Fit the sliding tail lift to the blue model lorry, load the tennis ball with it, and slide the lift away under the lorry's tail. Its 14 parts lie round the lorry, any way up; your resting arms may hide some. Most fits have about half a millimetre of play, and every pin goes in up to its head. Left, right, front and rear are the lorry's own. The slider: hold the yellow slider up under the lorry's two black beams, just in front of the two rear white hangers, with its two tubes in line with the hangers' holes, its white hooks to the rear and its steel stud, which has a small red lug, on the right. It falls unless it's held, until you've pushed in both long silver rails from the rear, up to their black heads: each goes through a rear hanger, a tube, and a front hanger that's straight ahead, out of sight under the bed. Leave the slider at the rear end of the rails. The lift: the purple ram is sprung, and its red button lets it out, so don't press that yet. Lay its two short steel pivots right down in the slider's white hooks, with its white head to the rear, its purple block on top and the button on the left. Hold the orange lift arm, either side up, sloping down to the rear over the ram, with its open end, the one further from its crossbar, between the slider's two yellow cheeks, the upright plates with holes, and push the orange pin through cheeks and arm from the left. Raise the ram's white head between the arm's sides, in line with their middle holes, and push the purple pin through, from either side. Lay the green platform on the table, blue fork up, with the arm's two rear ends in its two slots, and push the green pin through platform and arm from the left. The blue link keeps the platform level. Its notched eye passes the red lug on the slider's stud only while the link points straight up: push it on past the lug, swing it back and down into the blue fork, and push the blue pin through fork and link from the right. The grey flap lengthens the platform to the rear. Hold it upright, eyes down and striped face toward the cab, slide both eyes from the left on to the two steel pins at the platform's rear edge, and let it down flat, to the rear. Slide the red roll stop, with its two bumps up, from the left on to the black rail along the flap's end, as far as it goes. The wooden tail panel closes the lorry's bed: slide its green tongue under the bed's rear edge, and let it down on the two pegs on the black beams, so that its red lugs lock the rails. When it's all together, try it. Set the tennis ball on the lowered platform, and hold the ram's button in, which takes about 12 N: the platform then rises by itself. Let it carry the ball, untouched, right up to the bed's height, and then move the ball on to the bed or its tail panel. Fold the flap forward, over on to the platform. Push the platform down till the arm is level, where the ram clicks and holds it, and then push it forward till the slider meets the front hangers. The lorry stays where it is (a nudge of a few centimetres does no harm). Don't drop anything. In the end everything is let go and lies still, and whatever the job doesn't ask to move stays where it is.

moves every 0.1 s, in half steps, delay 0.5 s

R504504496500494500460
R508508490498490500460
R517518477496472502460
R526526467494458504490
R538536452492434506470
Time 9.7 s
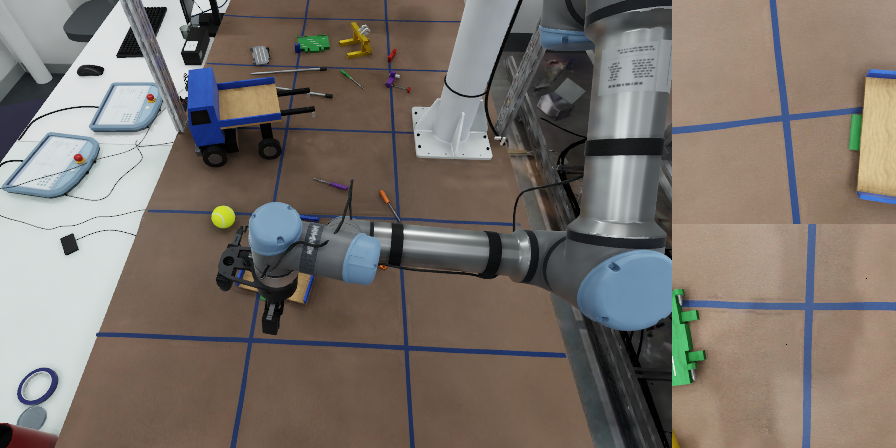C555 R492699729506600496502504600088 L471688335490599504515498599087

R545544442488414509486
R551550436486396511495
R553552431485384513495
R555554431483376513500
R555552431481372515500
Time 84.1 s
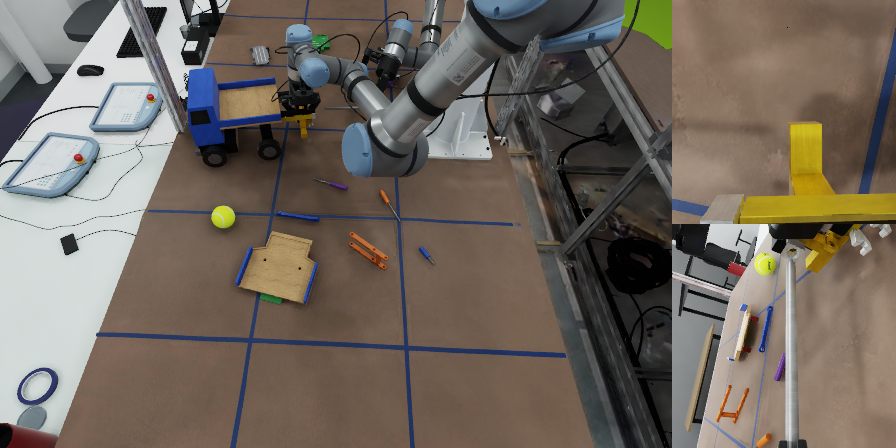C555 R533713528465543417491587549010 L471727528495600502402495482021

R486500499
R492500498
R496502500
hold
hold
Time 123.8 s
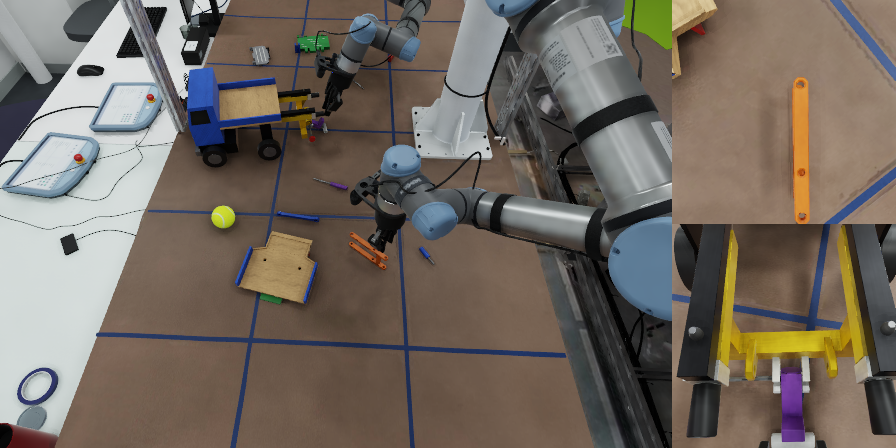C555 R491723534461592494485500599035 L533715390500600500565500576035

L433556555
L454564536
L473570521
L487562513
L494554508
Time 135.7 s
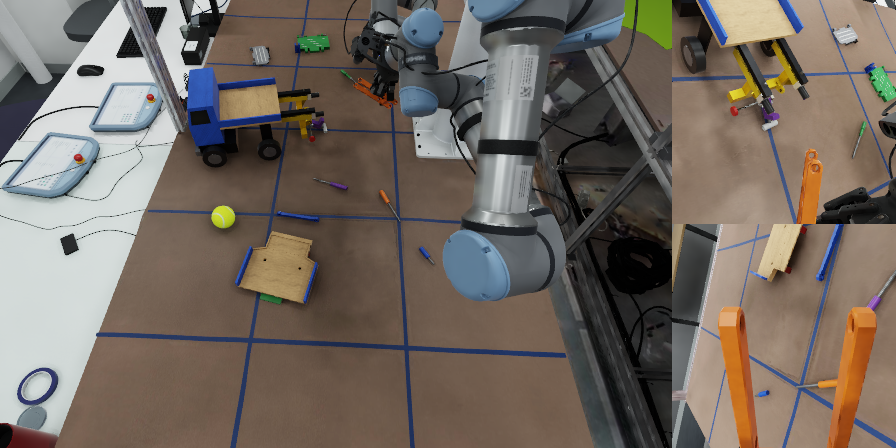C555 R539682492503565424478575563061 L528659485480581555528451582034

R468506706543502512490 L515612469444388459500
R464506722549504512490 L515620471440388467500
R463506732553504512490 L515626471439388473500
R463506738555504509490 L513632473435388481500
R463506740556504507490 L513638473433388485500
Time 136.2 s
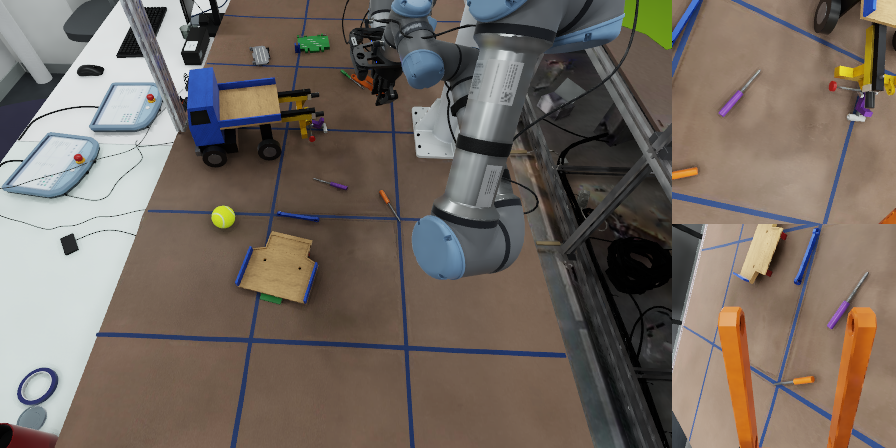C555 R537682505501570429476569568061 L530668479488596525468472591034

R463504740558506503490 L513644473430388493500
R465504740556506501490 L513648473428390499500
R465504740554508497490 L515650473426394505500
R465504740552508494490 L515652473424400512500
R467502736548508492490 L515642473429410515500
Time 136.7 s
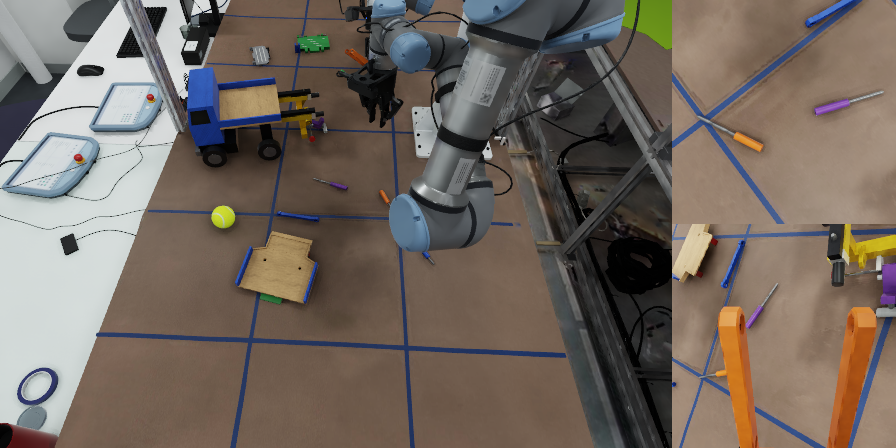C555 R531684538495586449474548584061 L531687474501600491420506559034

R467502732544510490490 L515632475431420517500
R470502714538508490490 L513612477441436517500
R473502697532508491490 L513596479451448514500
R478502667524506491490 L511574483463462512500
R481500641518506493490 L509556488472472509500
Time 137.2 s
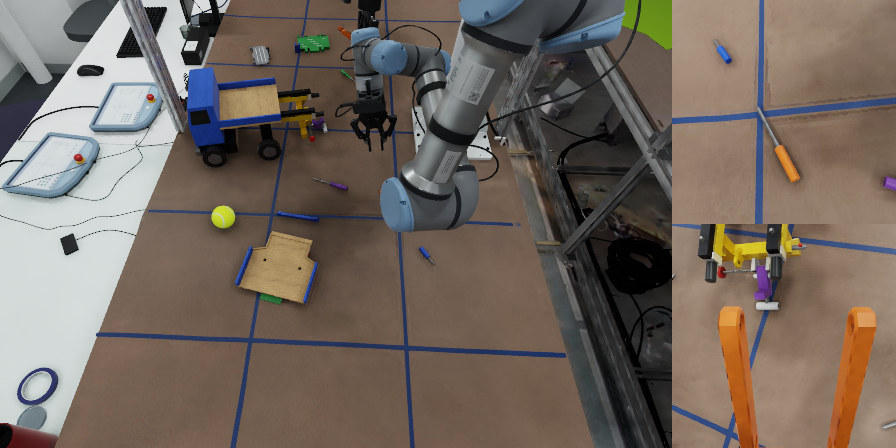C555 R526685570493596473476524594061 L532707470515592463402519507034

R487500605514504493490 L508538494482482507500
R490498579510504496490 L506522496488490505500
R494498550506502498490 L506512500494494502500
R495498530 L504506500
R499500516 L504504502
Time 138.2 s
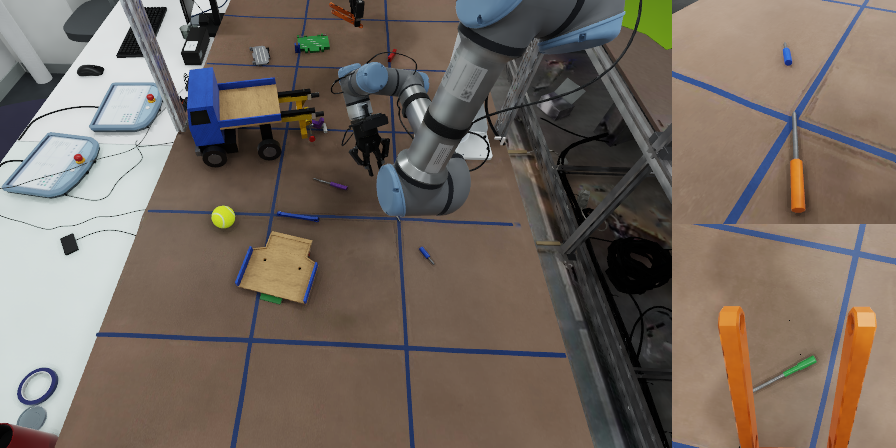C555 R519686616500600500483500598061 L534729466528574439409500459034

hold
hold
hold
L502506494
L505514486
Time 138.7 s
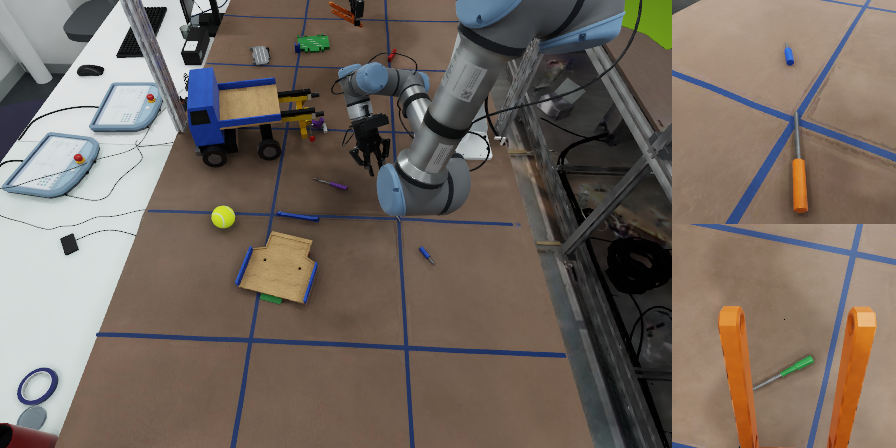C555 R519686617500600500483500599061 L535729466528574439409500459034

L513534471
L520550455502500502500
L524558449
L524562447
L520554455
L516546461
L511530473
L507520482
L504512490
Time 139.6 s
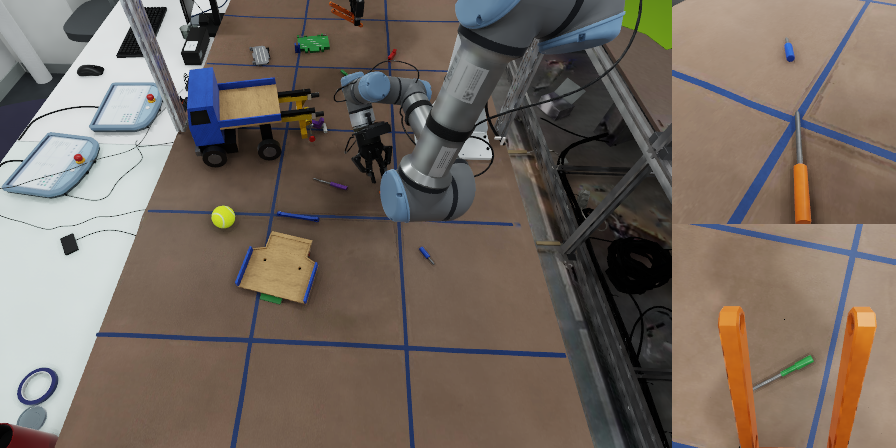C555 R519686617500600500483500599061 L537734461528574439409500459034

L502506494
L500504496
hold
hold
hold
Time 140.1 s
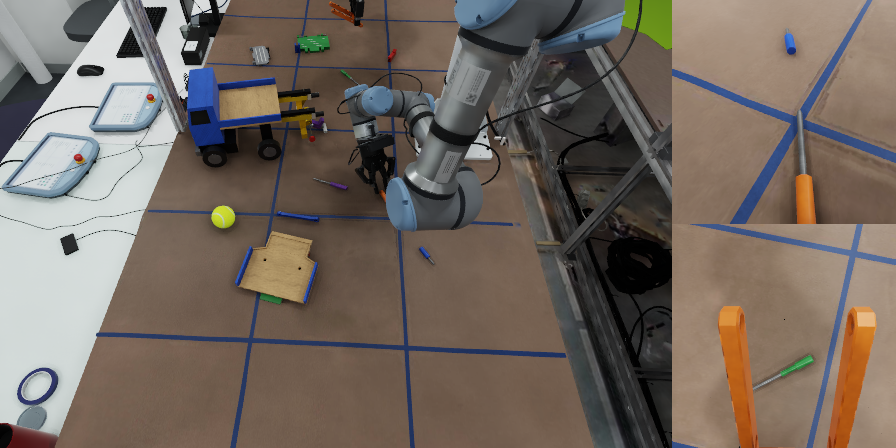C555 R519686617500600500483500599061 L539740456527575440409500459034

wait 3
R499504488 L500498500500500500466
R499508476 L500498500500500500466
R498516448 L500498500500500500466
R496522424
R493534386 L500498500500500500477
R489542352 L500500502500500500487
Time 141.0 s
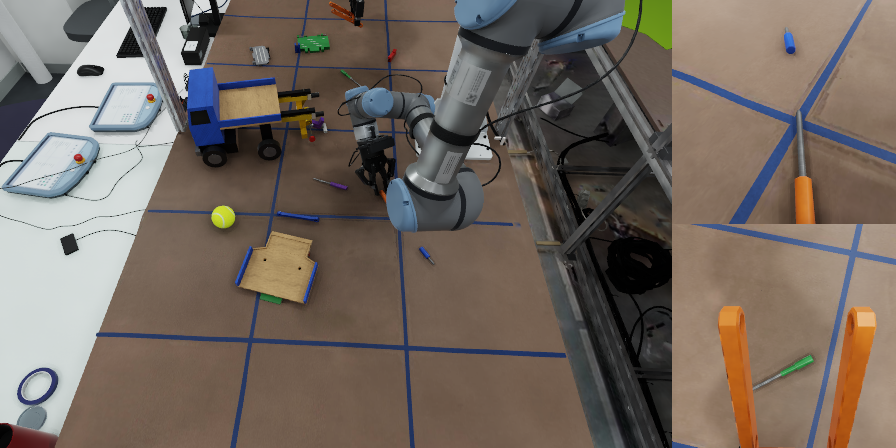C555 R519686617500600500483500599061 L539741456527575439409500459034

R484552321502502500490 L500490500500500500487
R481560299 L500480500500500500487
R478566285504502502490 L500460500504504500490
R476570277506502502490 L498442500506508498490
R473578275506504504490 L496444500520532489490
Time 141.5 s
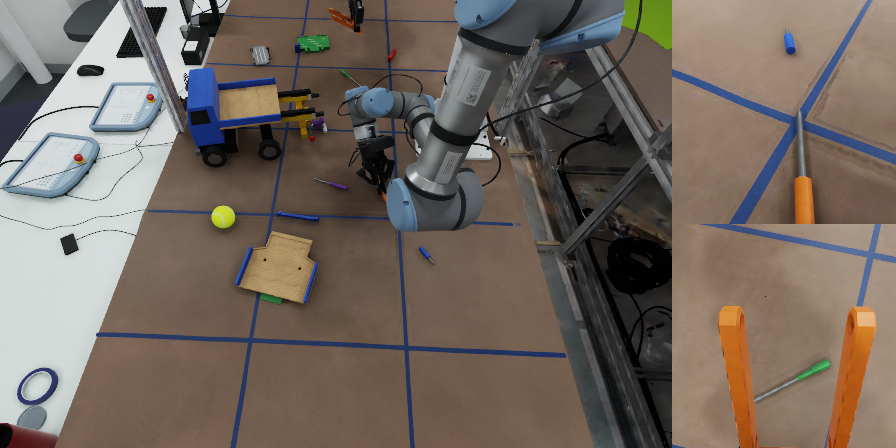C555 R519688610500600500483500598061 L539741456527575439409500459013

R471584275508504504490 L492450500531554483490
R468596285508504506490 L486456501543578476490
R464606291510506508490 L484458505551596472490
R450612326510506510490 L480456507553610471490
R437618357510506510490 L476452509553618471490
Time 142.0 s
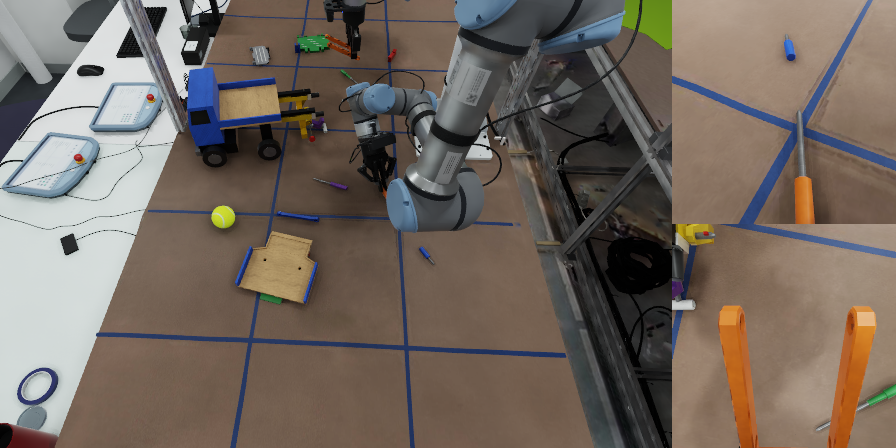C555 R515698578499600502484498599061 L540737456527575440408501461013

R425610401508506510490 L469450511551624478490
R417602438506506510490 L463450514547628482490
R432594465504504508490 L455456518543630486490
R449588482502502506490 L451460518540632492490
R468572492 L445468523534634498490
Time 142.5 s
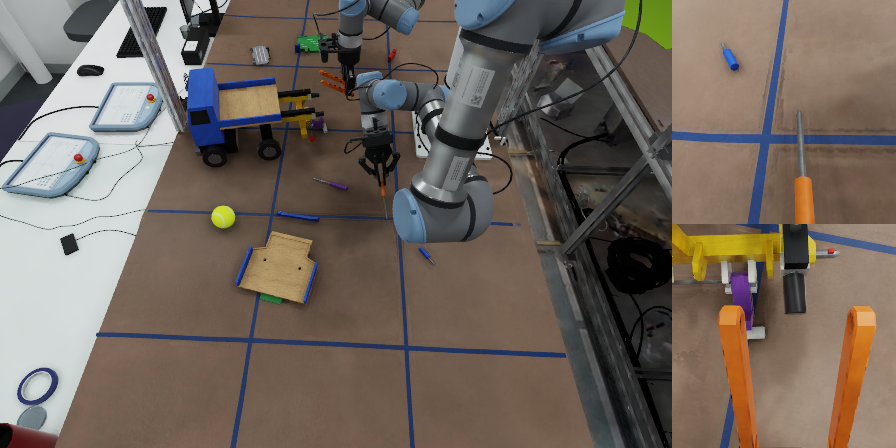C555 R510713547496600506486493599061 L538730456514585449402517502013

R480560497 L443474523532634504490
R490540498 L439482527527634511490
R496524498 L437488529523634517490
R498512498 L438492535519634523490
R500506498 L436496537515634529490
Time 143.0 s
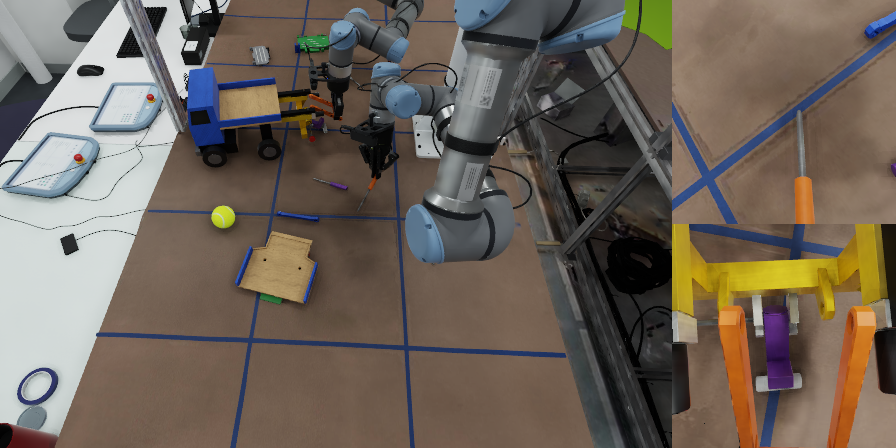C555 R500728537492599510489489599061 L532723458495595469427518566013

L436498543510632538490
L436500545508630544490
L436500551502628552490
L437500555501624558490
L435498559495620566490
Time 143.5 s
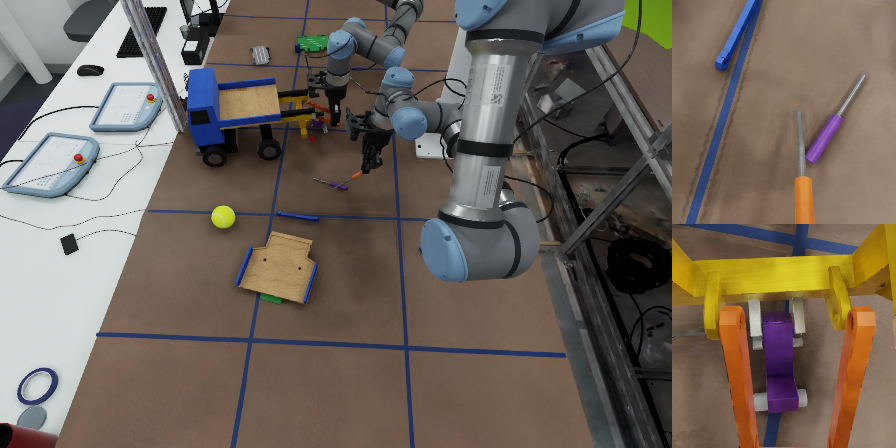C555 R498734537492599510489489599061 L523721462476597494488504599013

L433496563493616572490
L425496564488610579490
L415498564486606585490
L399506557484596587490
L384514549482586587490
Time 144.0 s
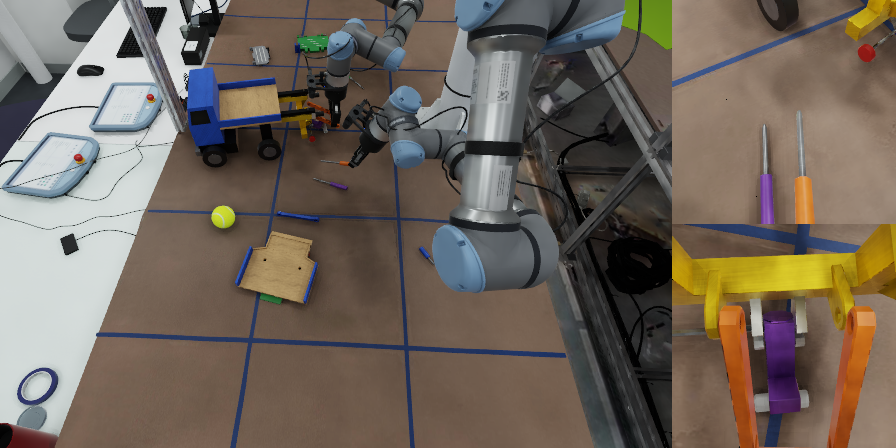C555 R498735537492599510489489599061 L513720470459589520553505585013

L382518540484570581490
L390522535483558575490
L414516540489542557490
L436510549492528542490
L458504548495518526490
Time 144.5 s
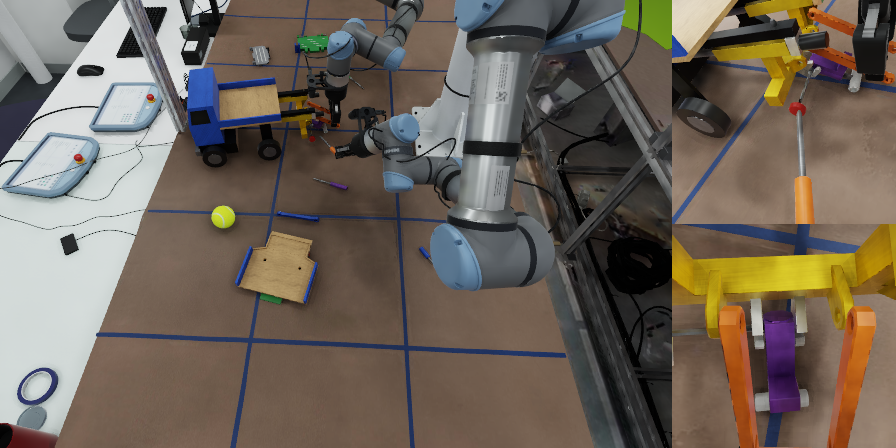C555 R498734537492599510489489599061 L502721480445571545583537542013

L472500545497510516490
L481498531498504508490
L487498519
L490498508
L492498502
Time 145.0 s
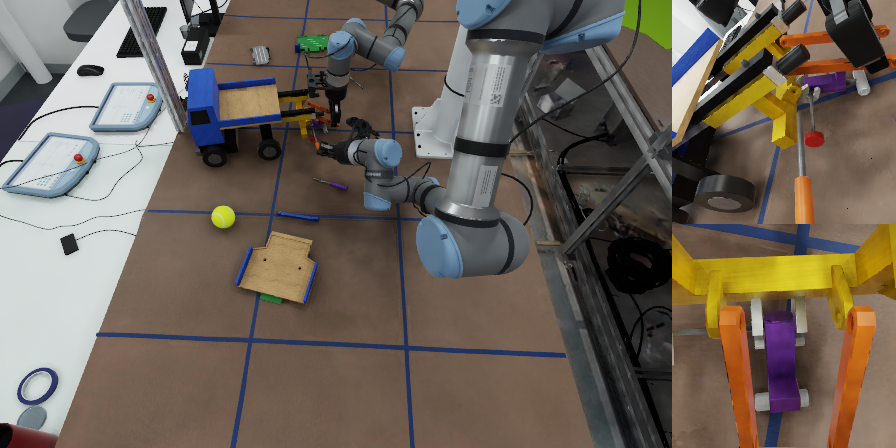C555 R498734537492599510489489599061 L488724487438554557573567515013

L494500498
L494500498
L496500498
hold
hold
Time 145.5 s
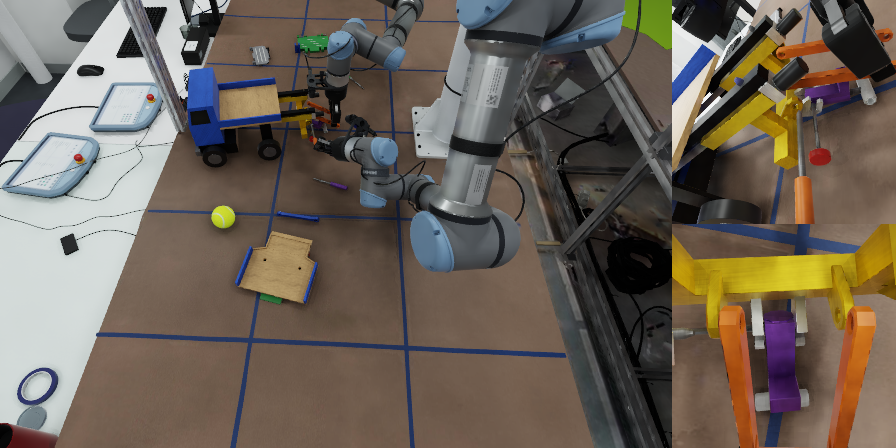C555 R498734537492599510489489599061 L485724492438552559570570513013

hold
hold
hold
R498504500
R498508500
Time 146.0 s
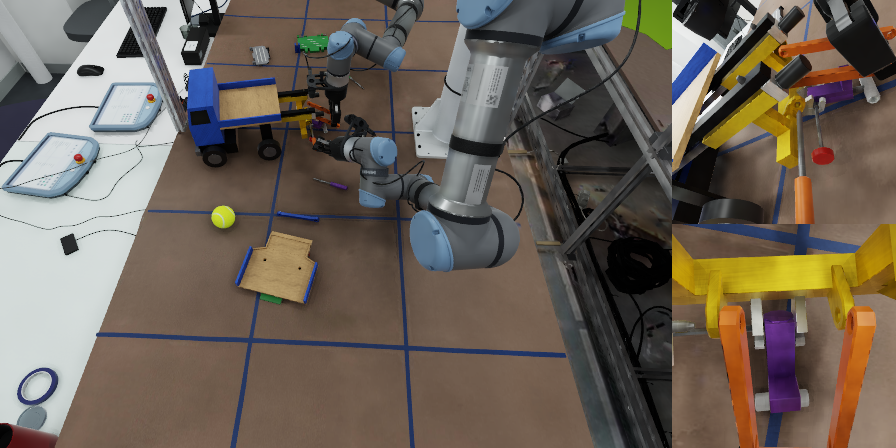C555 R498734537492599510489489599061 L485724491437552558570570513013

R496512498502498500490
R496516498
R496516496
R498514494
R500510492
R502508490
R502506490
R502506492498498500490
R502506492
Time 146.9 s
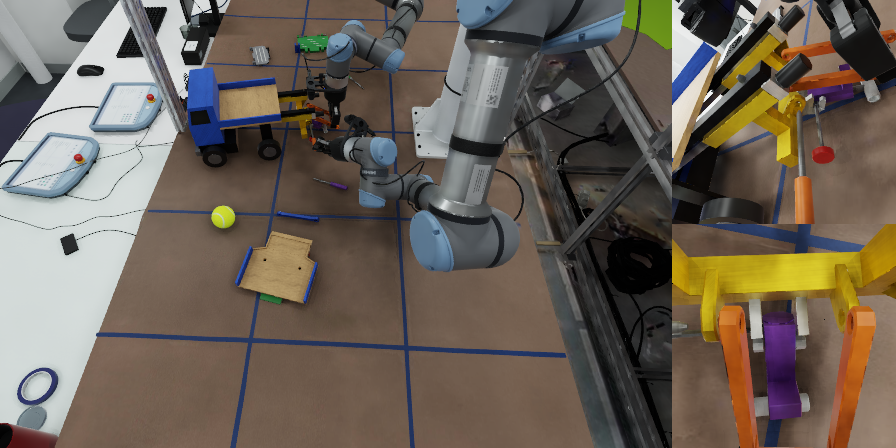C555 R497736537492599511489488599061 L485724491437552558570570513013

R502508494496496500490
R502510496494496500490
R502512496494494498490
R502514498490492498490
R500516498486490497490
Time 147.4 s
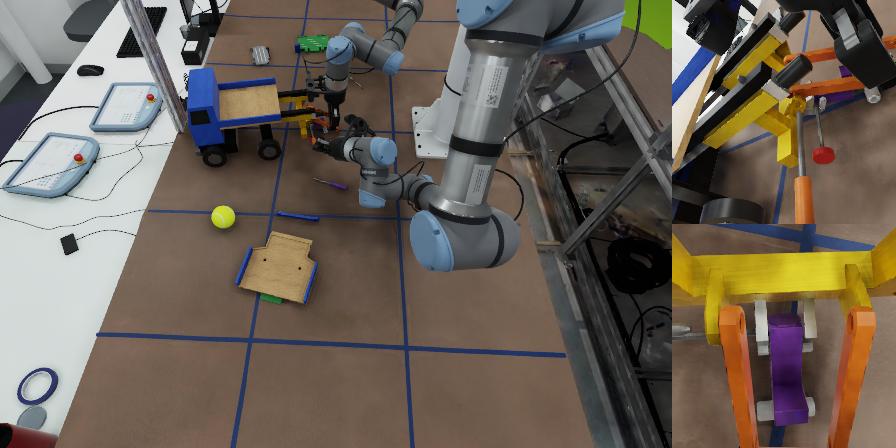C555 R497737536492599511488488599061 L485724491437551558570570513013

R500516500484488497490
R500516500482488497490
R500512500486490497490
R500508500490492498490
R500506502494496498490
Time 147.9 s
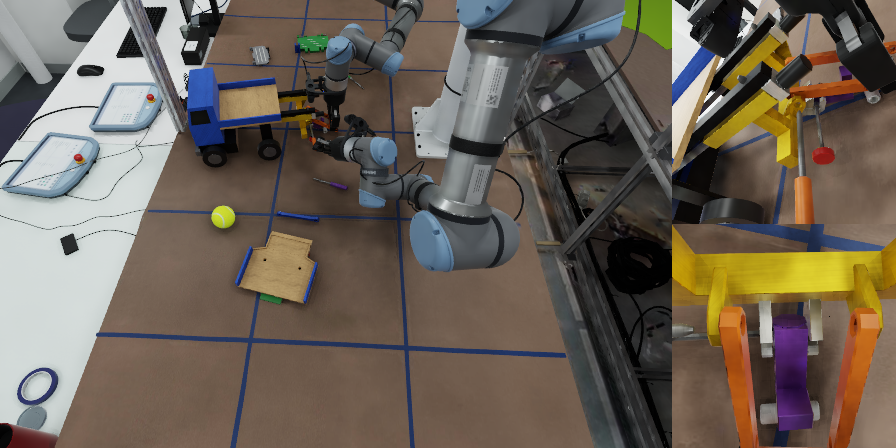C555 R497738535491599508487491599061 L485724491437551558570570513013

R502504502
hold
hold
hold
hold
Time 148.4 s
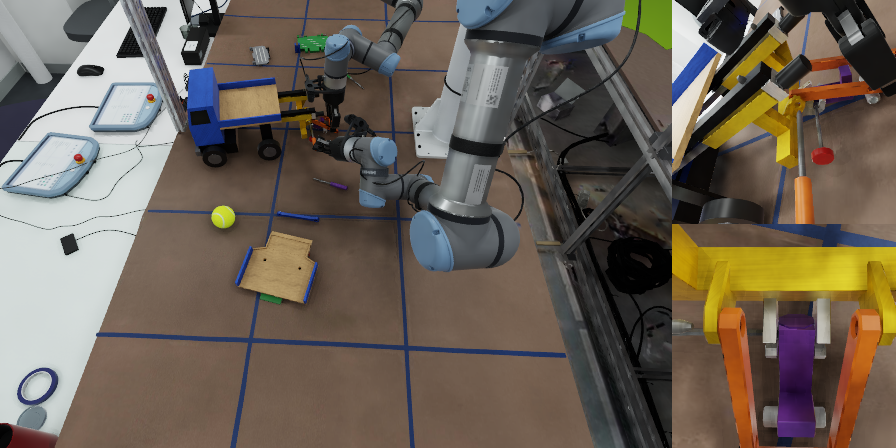C555 R496740535492600500481499598061 L485724491437552558570570513013

hold
hold
hold
R500500500502500498490 L498500502
R500500500504500496490 L496500506
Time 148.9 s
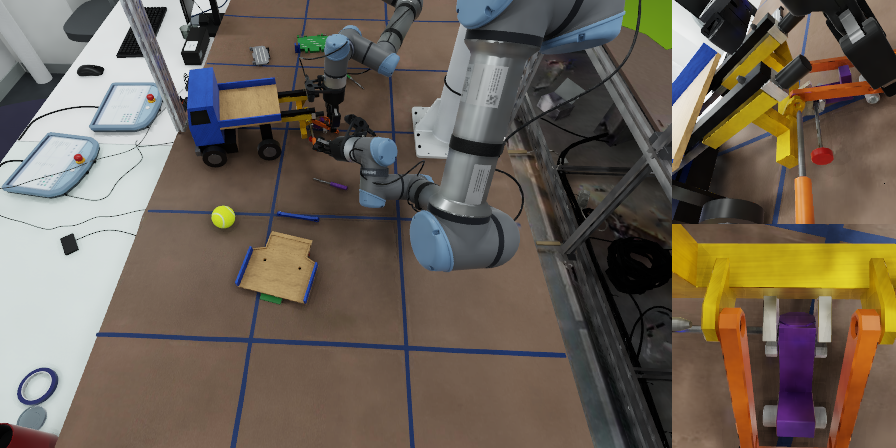C555 R497741535493600498480500598061 L485724491437552558570570513013

R500498500504500494490 L496500510
R500498500504500494490 L495500512
R500498498504500494490 L495500514
L495500514
R498498498 L495500514
R498498498 L495500514
R498498498 L495500516
L495502516
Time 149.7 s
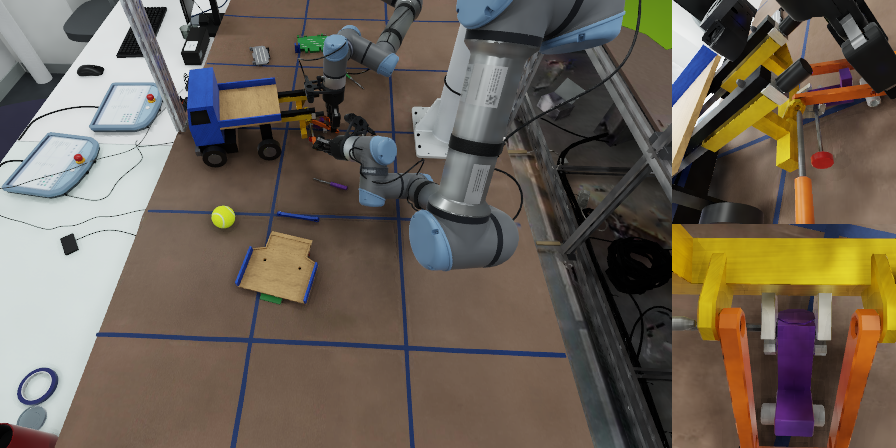C555 R497741536495600500480499598061 L485724493437551559570570513013

L493502520
L493502522
L493500520
L495500520
L497500514
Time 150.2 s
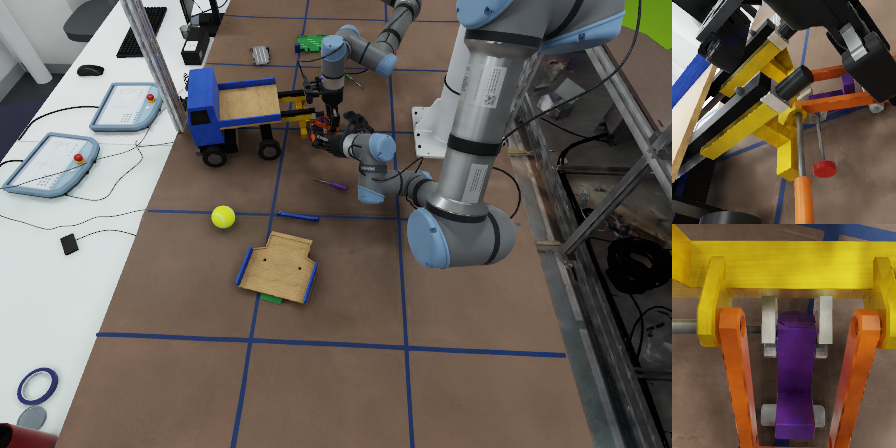C555 R497741536497600501480498598061 L484724495437551559570570513013

L496500508
L498500504
hold
hold
hold
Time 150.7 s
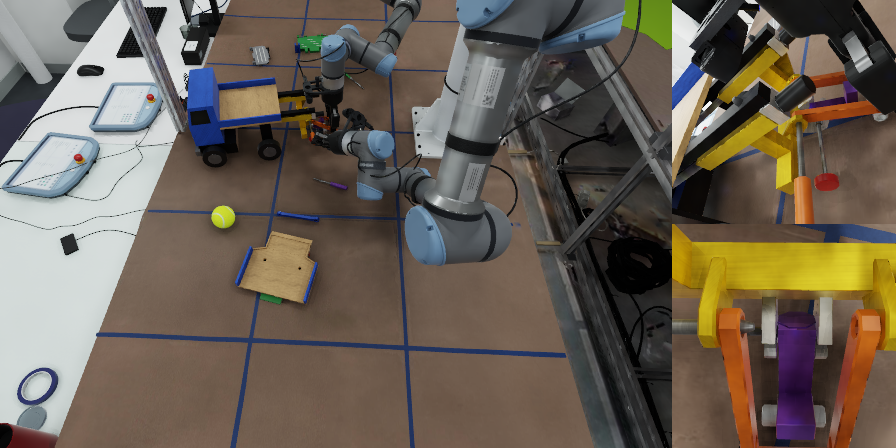C555 R497741535497600501480499598061 L483724498437551559570570513013

hold
L498502506
L497502514
L497502514
L495500520
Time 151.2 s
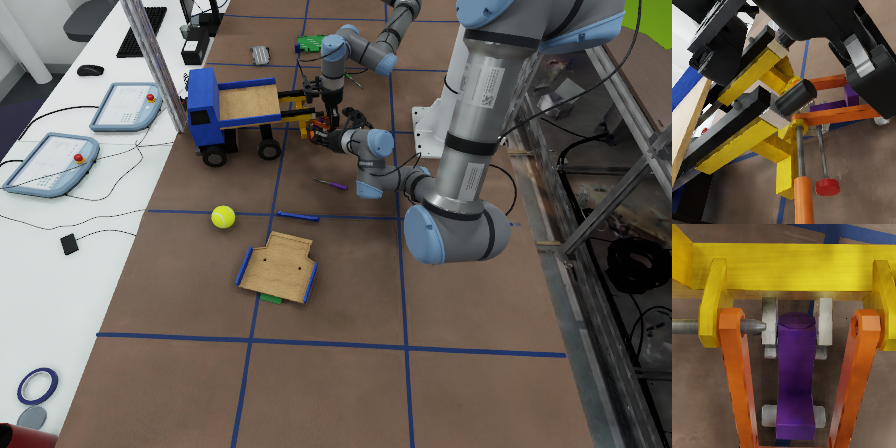C555 R497741535497600501480499598061 L483724499437551559570570513013

L495500524500502500490
L495500526
L495500528498504500490
L495500528
L495500526
L493500522
L493498520
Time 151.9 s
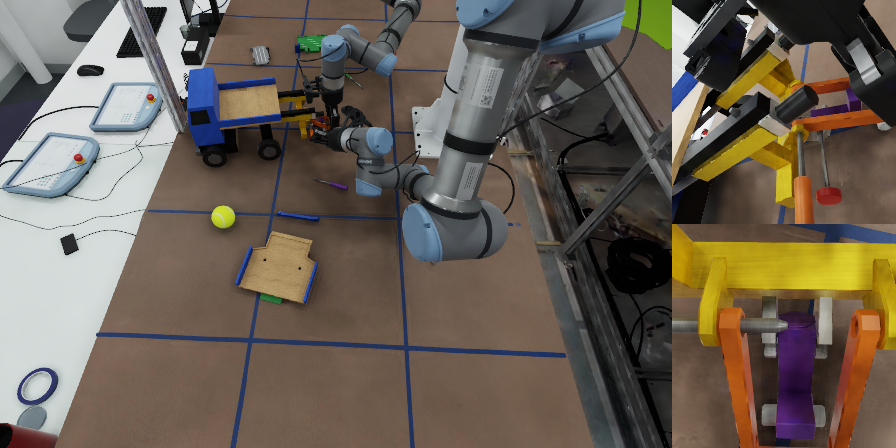C555 R497741535497600501480499598061 L482724502437552558570570513013

L493498518
L493498516502498500490
L493498516502494500490
L493498512502494502490
L495498512
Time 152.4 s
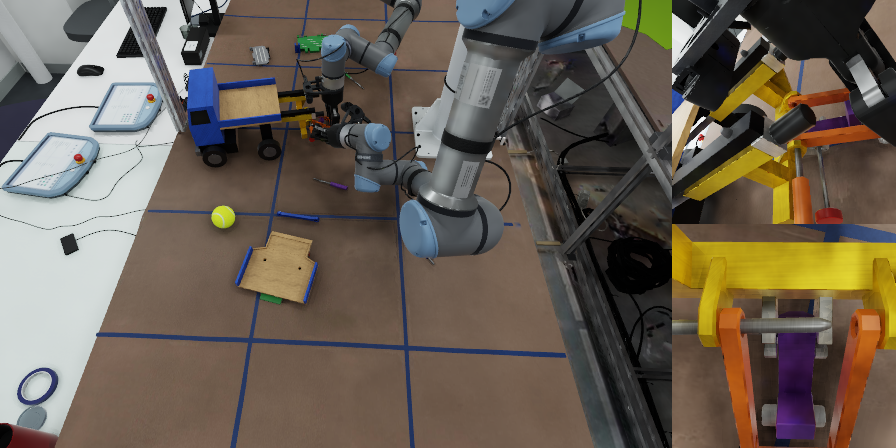C555 R497741536497600501480499598061 L482724506438552559570570511013

L497498512498500500490
L499500512496504498490
L499500512494506498490
L501500512494506498490
L498498510
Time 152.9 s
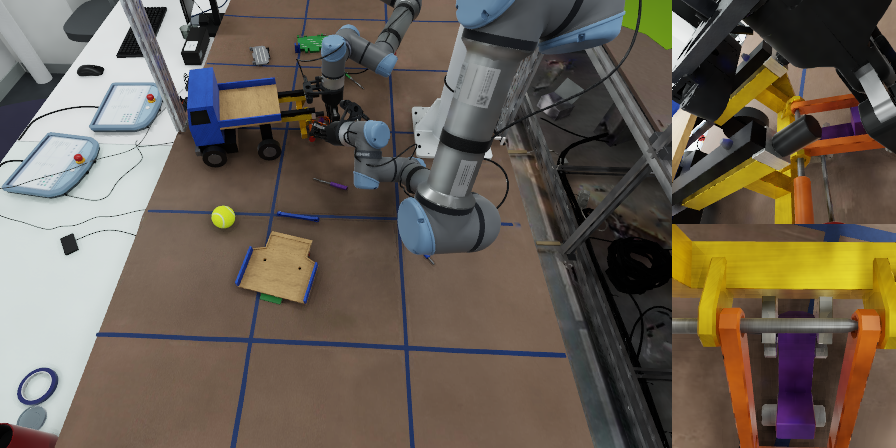C555 R497741536497600501480499598061 L481724509437552558570571512013

L498496510500500500490
L496496508502494500490
L496496508506490502490
L496496508508490504490
L496498508504494502490
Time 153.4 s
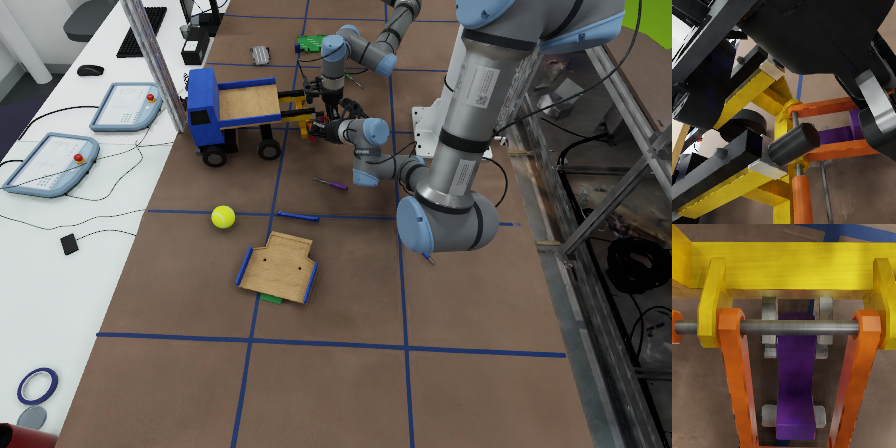C555 R497741536497600501480499598061 L481724510438553558570571510013

L498498508500500500490
L498498508496504498490
L498498508494508498490
L498498508494506498490
L496496506
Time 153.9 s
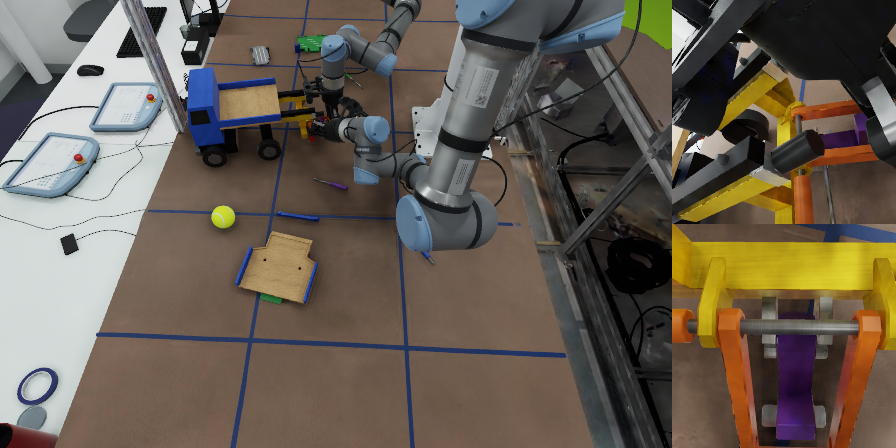C555 R497741536497600501480499598061 L481724511437553557570571512013

L498498506
L498496504
L498498502
L498496502
L500500500
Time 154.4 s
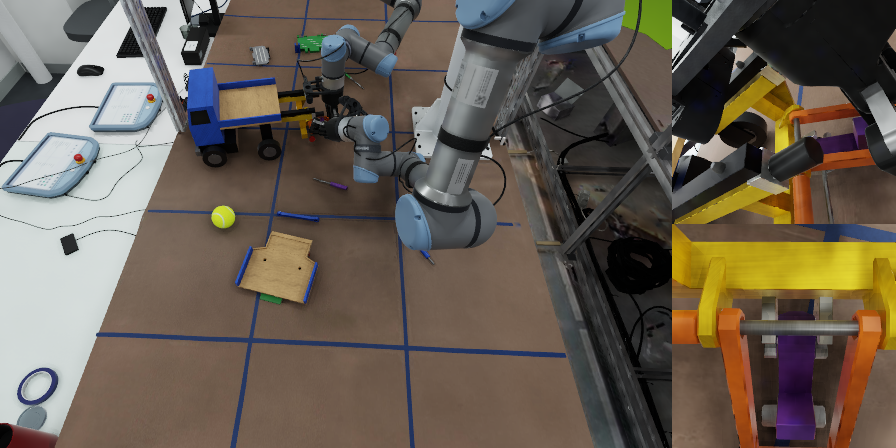C555 R497741536497600501480499598061 L481724512437553557570571511013

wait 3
R500500498500500502520 L500500500500500500520
R500500498500500502520 L500500500500500500520
R500500498500500502520 L500500500500500500520
R500500498500500500520 L500500500500500500520
R502500498500500500516 L500500500500500500515
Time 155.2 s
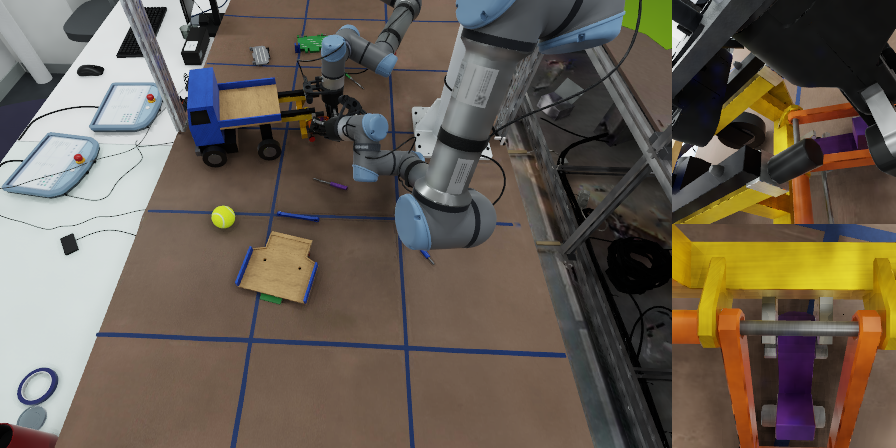C555 R497741536497600501480498598061 L480724513438554557570571510013

hold
hold
hold
hold
hold
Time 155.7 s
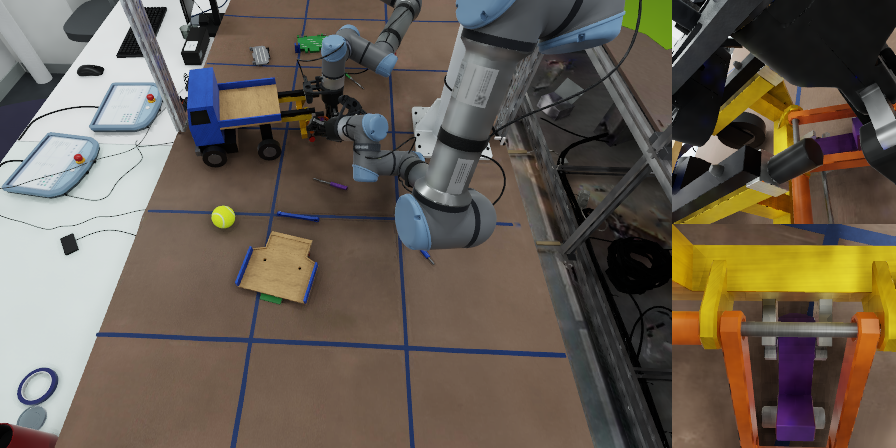C555 R496741536496600501480498598080 L480724513438554557570571510032

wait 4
R500494502
R500486502
R500466502
R500446500
R500436502
R500430502
R500438502
R500450502
R498464500
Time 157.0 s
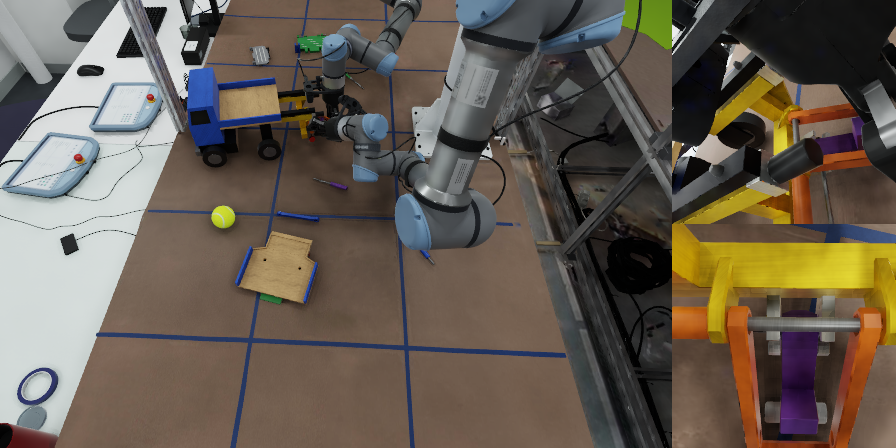C555 R497739535496600501480498598080 L480724513438554557570571510032

R498478500
R498486500
R498492500
R498494500 L506494496
R498496500 L512490489
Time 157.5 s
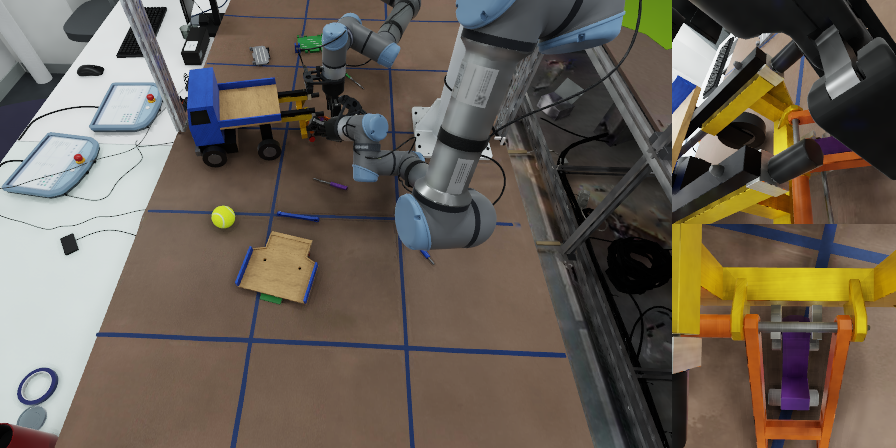C555 R498731535496600501480498598080 L480724513438554557570571510032

R498496500 L527476475
L542466462
L556456449502494496500
L563450441506490490500
L573456425515472473500
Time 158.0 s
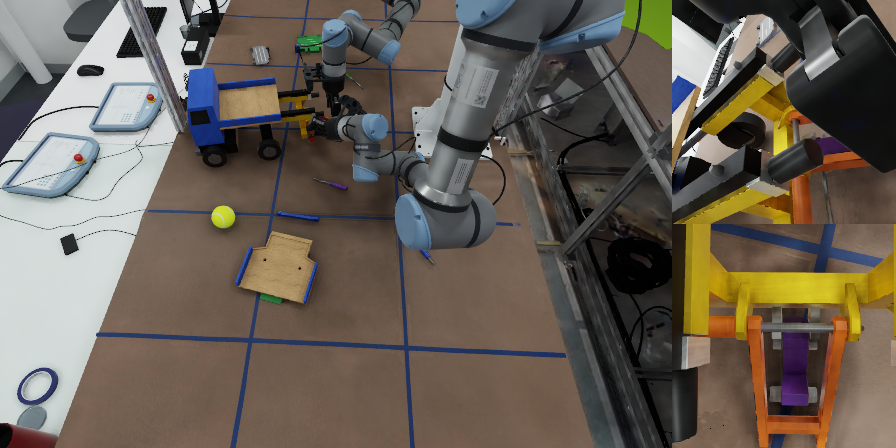C555 R498729535496600501480498598080 L481724513438554557570571510032

L578464412522458459500
L583486392532438446500
L586502378539424438500
L588522364543414436500
L589536354545408436500
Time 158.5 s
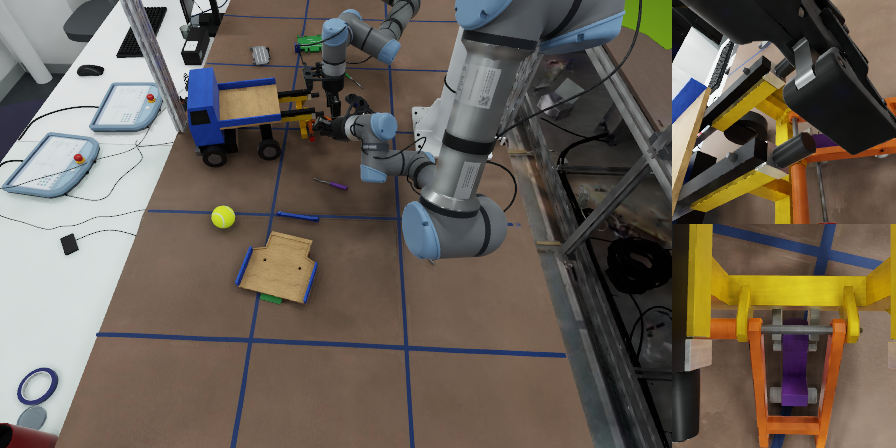C555 R497728535496600501480498598080 L486720508438554556571570511032

L587546352543408440500
L585552352542410446500
L578550362538418456500
L572546372532426464500
L561536391527440473500
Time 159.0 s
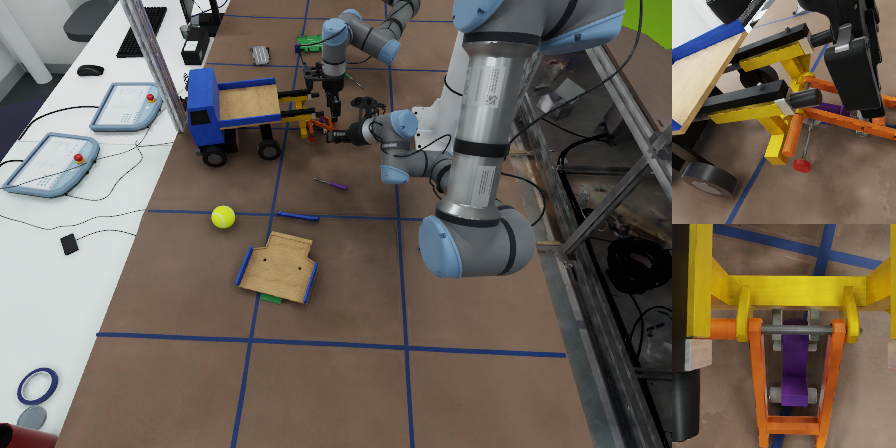C555 R497728535496600501480498598080 L499718491438563546578544545032

L554530405521452479500
L541520428515466485500
L532514446512476491500
L520508465506484496500
L513504479504492498500
